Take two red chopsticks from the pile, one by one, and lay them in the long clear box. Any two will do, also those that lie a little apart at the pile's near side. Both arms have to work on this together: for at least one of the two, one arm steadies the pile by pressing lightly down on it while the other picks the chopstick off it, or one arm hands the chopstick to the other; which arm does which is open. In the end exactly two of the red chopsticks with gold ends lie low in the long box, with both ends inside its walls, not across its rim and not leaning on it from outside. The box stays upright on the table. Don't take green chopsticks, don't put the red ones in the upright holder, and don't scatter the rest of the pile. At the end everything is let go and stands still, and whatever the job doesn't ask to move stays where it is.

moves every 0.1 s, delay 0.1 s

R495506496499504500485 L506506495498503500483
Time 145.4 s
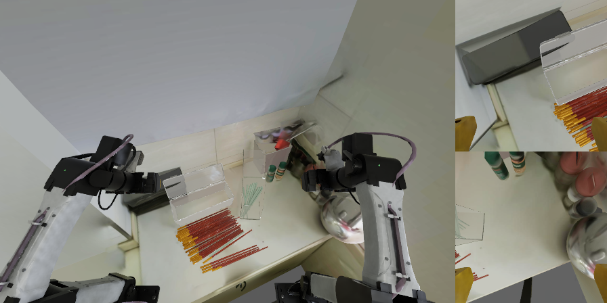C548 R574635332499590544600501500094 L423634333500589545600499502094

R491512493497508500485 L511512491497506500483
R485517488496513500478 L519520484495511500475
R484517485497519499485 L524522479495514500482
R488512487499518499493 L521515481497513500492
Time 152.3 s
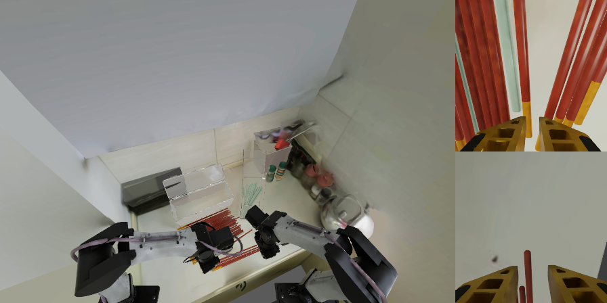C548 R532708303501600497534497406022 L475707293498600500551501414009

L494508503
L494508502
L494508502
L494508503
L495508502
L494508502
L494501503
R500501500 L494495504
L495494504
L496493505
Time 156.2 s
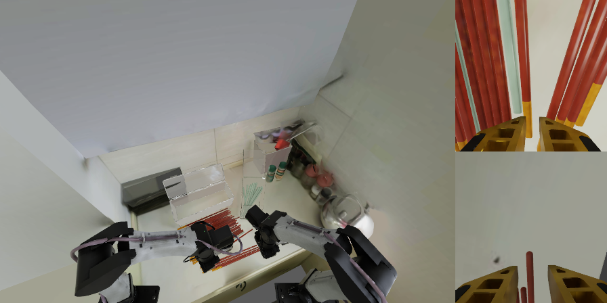C548 R532708303500600497535497406022 L475706293498600500552501414009

L500482504
L507483507502500497500
L511484508503500495500
L510485507503500495500
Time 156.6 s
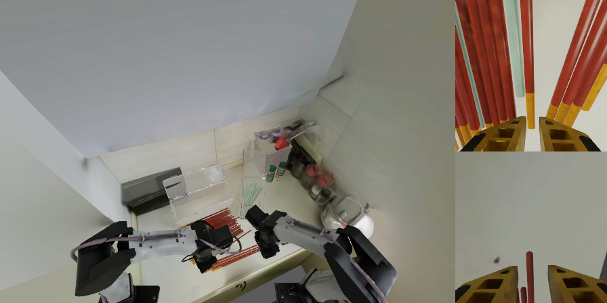C548 R532708303500600497535497406022 L472706292493600497552501415009

L509485507502500496500
L509485507502499496500
L510485507503499495500
L508488505502500496500
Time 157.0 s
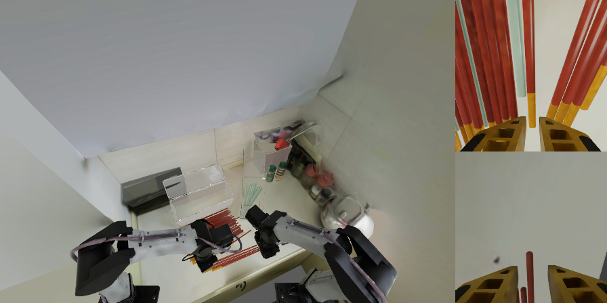C548 R532708303500600497535497406022 L473704293494600498552501415009

L505492503502500497500
L502496502
hold
hold
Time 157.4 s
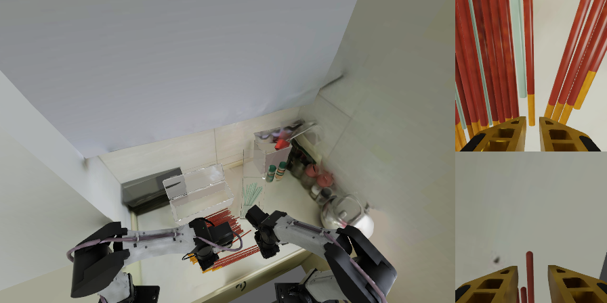C548 R532708303500600497535497406022 L475702294497600499552501415009

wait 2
L496501499
L492501498
L491503498
L490507497
L491512496499500503500
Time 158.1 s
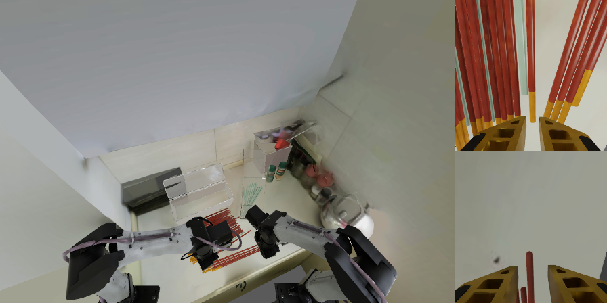C548 R532708303500600497535497406022 L475700294500600500552500415009

L492515497499500503500
L492517497499500503500
L491519496498500504500
L490519496498500504500
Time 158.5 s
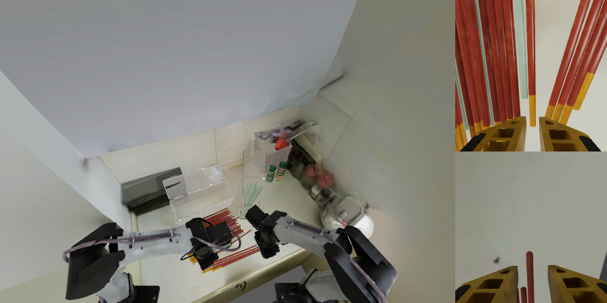C548 R532708303500600497535497406022 L475702294501600501552500415009

L490520496498500505500
L489522495498500505500
L489522495498500505500
L488521495497500506500
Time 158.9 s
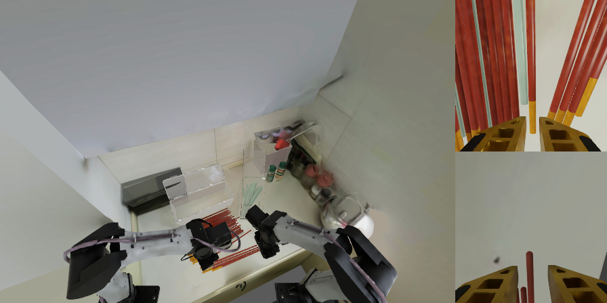C548 R532708303500600497535497406022 L475703295502600501553500415009

L489520495497500506500
L490518495498500505500
L490516495498500505500
L489515494498500505500
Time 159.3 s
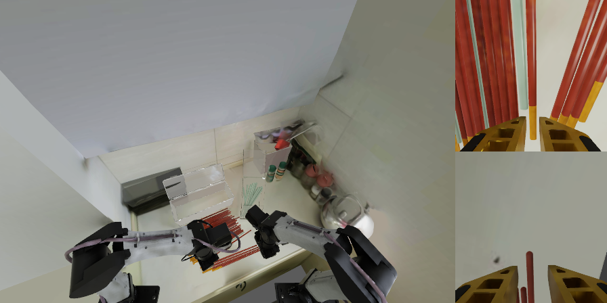C548 R532708303500600497535497406022 L475705295502600501553500415009

L489515495498500505500
L489515495498500505500
L491512496498500505500
L496506497499500503500
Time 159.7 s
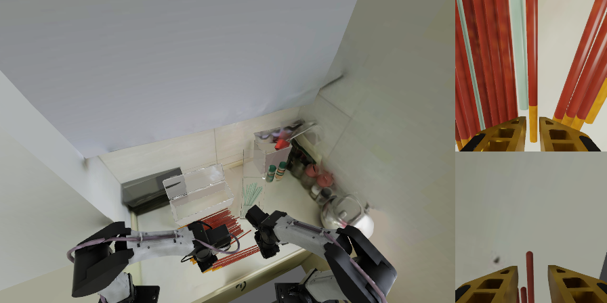C548 R532708303500600497535497406022 L473707294499600500553500415009

L498503499
L498502499
L498502499
L498502499
L498502499
L498502500
L498502500
L498502500
L498502500
L498502499
L498502500
L498501500500500501490
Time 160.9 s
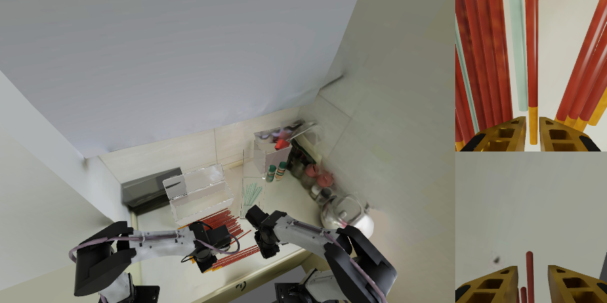C548 R532708303500600497535497406022 L473708294498600499553501415009

L498501500500500501490
L499501499499500500495
L499502499499500500495
L499502499499500500495
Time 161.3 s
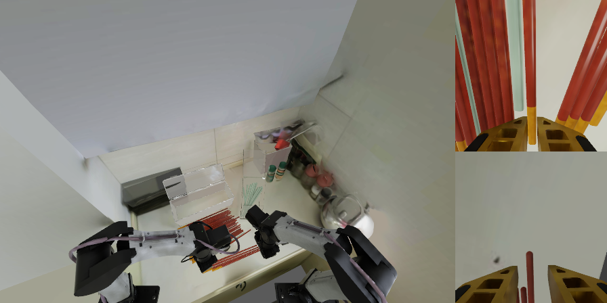C548 R532708303500600497535497406022 L473708294498600500553501415006

L499489498
L499476498
L488461500501502500495
L484446504503504497495
L477440514506506493495
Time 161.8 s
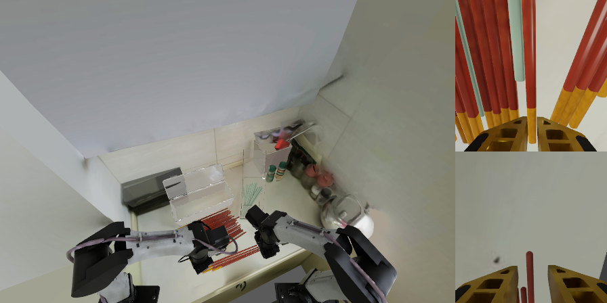C548 R532708303500600497535497406022 L466704291489599496552503415006

L472441522508507491495
L476453532509508492495
L480465537508509494495
L484473540507509496495
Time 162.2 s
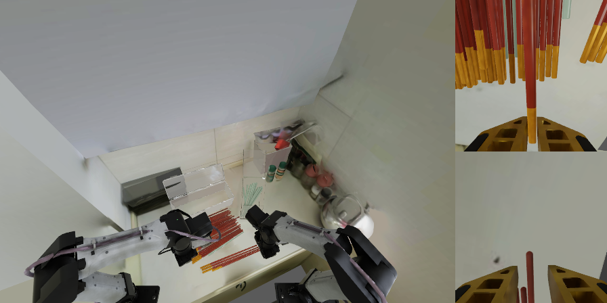C548 R532708303500600497535497406022 L454691297490600500550505414006

L494476530506508495495
L500475534507508494495
L500475540507507494495
L497475548507506494495
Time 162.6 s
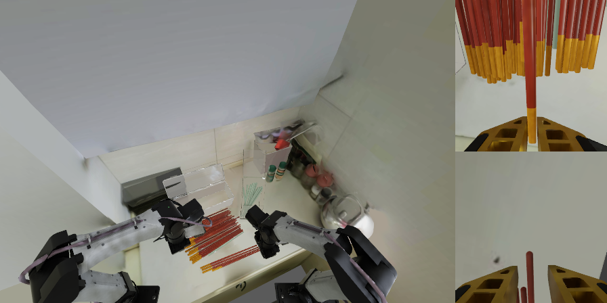C548 R532708303500600497535497406022 L449688306489599502546507412006

L500480536506506496495
L500481536506507496495
L499479541507506496495
L496477549507505496495
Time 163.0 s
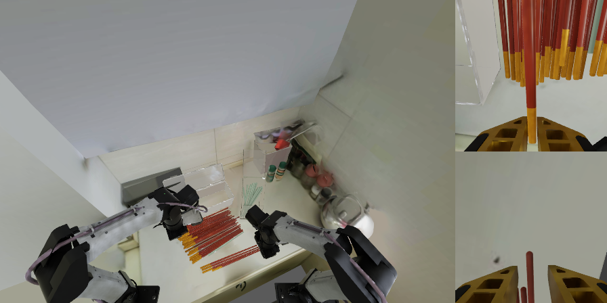C548 R532708303500600497535497406022 L445687316489599504544508411006

L499479537507505496495
L499480535507506496495
L499479535507506496495
L499479539507505496495
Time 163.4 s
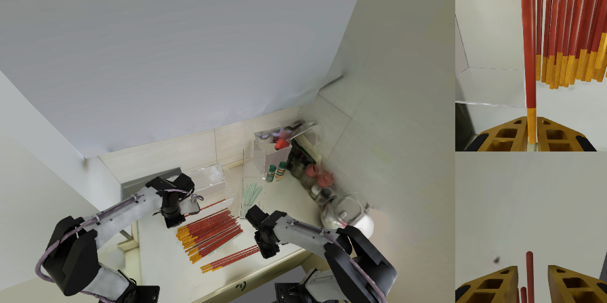C548 R532708303500600497535497406022 L442685326489599506542510410006

L500479535507504496495
L501480530507504496495
L502480523507503496495
L503481522507503496495
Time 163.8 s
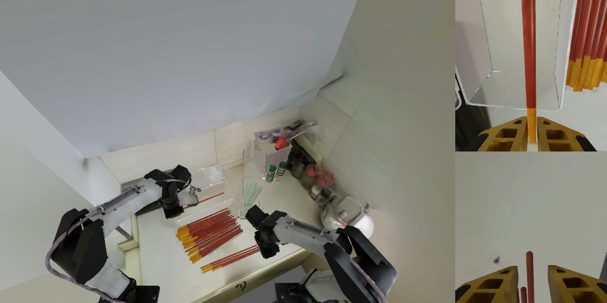C548 R532708303500600497535497406022 L440684334489599507540511409006

L503481521507502496495
L503481522506502496495
L503481521507502496495
L503480521507502496495
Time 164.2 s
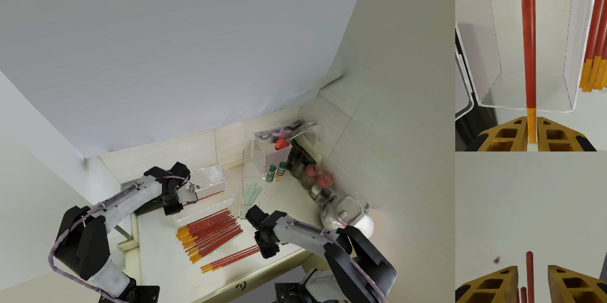C548 R532708303500600497535497406022 L439684337489599508539511408006

L503480520507502497495
L503481520507501496495
L503482516506501496495
L504482513506501496495
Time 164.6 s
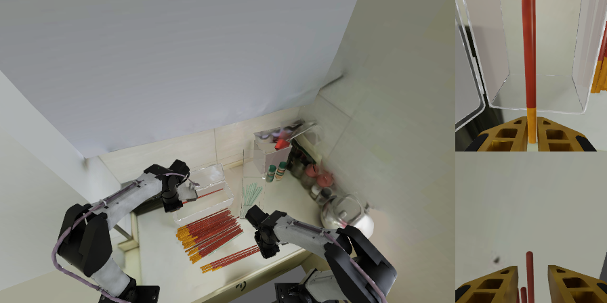C548 R532708303500600497535497406022 L439684339489599508538512408006

L505481513506501496495
L505481512506501496495
L505481512506500496495
L504485508505500497495
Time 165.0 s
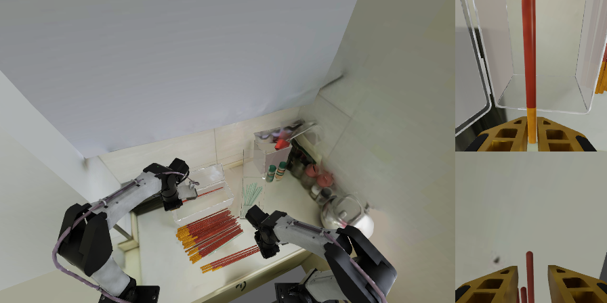C548 R532708303500600497535497406022 L439682341490599510537514408006

L502490504503500498495
L501493502
L501493501
L501494500
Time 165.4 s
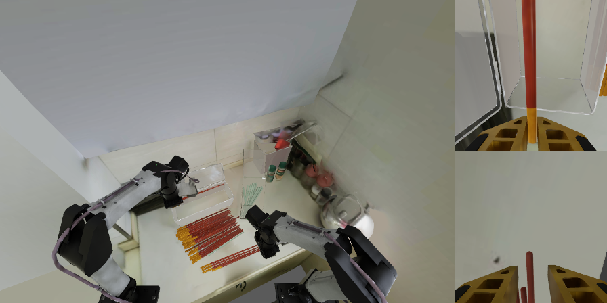C548 R532708303500600497535497406022 L439681343491599513537515409006

L501496500
L501497500
hold
hold
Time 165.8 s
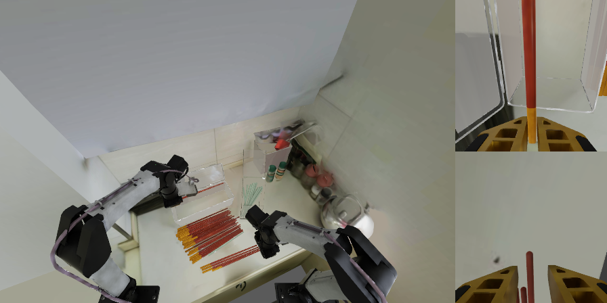C548 R532708303500600497535497406022 L440679343491599514537516409006

hold
L504509501
L507518502
L509527502499498500495
L508537498497498501495
R501501500500500499494 L505549492494498502495
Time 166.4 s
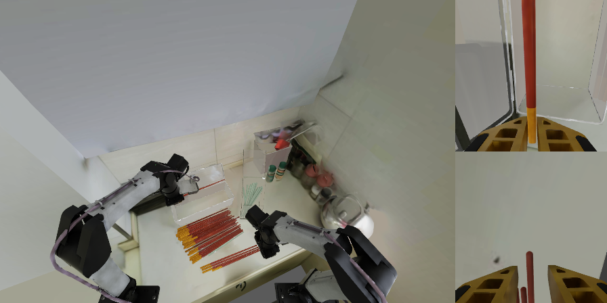C548 R532708303500600497535497406022 L441680347494598519538520410006

R501501500500500499494 L502557489493498503495
R501501499500500499495 L499557487492498504495
R502501498 L498554487492499504495
R502501498 L497548487493499503495
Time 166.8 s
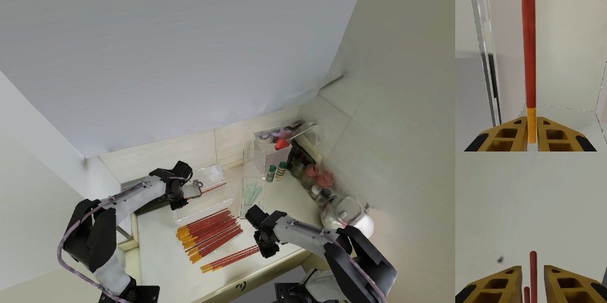C548 R531708303500600498534498406015 L443692347494598519539520410006

R502501498 L497543487494499503495
R501501498 L497536486494499503495
L497532486493499503495
R501501499500500499494 L497527486493499503495
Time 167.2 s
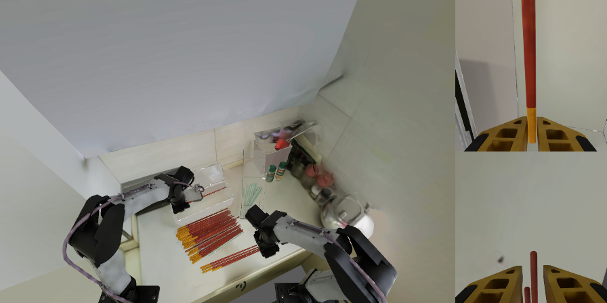C548 R531708304500600498534498406015 L443699348494598519539520410006

R501501499500500500494 L497525487494499503495
R501501498 L497522487494499503495
R501501498 L497522486494499503495
R501501498 L497521487494499503495
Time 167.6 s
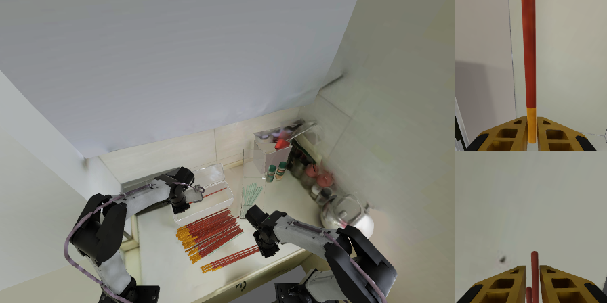C548 R531708304500600499534499406009 L443700347494598519539520410006

R501501498 L497521487494499503495
R501501498 L497517489495499502495
R501501498 L499508494498499501514
R501501498 L500501498500500500507
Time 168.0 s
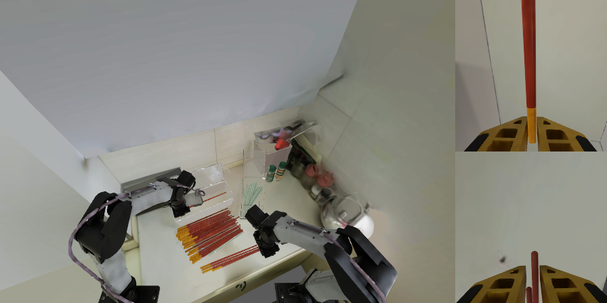C548 R531708304500600499534499406009 L442705344491599514539516409007

R501501498 L501486499
R501501498 L500473499
R501501498 L501459502
R501501498 L506444511505500497500
